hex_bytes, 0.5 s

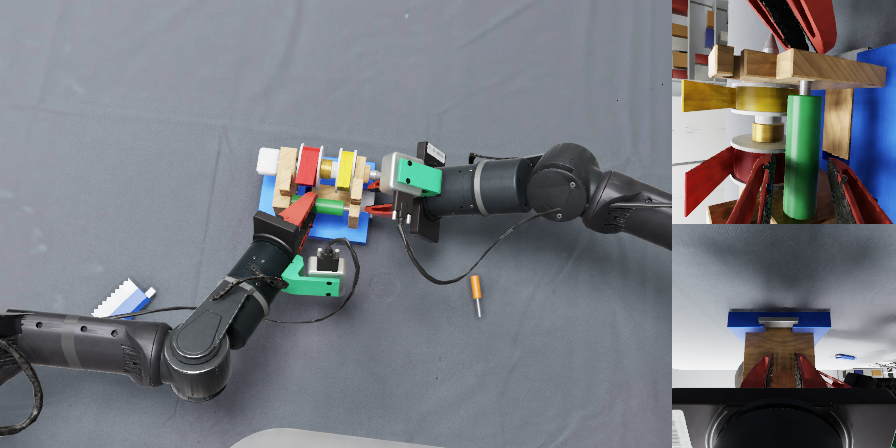R 50 868 229, -81 57 9, -11 0 -99, 22. L -36 846 211, 44 47 76, -5 86 -50, 29. Camera 921, 0 97 22, 100 0 0

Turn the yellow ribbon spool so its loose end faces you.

87585071F7689019D8C647FD8067BB800800800B49
